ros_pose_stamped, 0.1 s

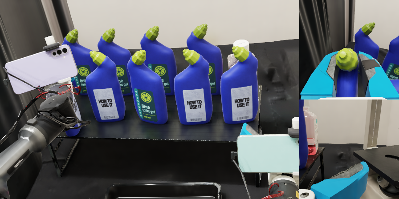R 508 -304 236, 99 -13 0, -13 -99 -3, 141. L 666 259 343, 92 35 -17, 36 -93 2, 36. Camera -268 -199 883, 80 19 -57, 12 -98 -16
right_pose: {position: {x: 0.5084, y: -0.3040, z: 0.2359}, orientation: {x: 0.706, y: -0.057, z: 0.705, w: 0.035}}
right_gripper: {position: 0.1412}
left_pose: {position: {x: 0.6661, y: 0.2594, z: 0.3433}, orientation: {x: -0.750, y: -0.144, z: -0.637, w: 0.110}}
left_gripper: {position: 0.0360}

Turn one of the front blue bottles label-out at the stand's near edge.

right_pose: {position: {x: 0.5084, y: -0.3040, z: 0.2360}, orientation: {x: 0.706, y: -0.057, z: 0.705, w: 0.035}}
left_pose: {position: {x: 0.6537, y: 0.2708, z: 0.3723}, orientation: {x: -0.692, y: -0.226, z: -0.655, w: 0.202}}
left_gripper: {position: 0.0000}
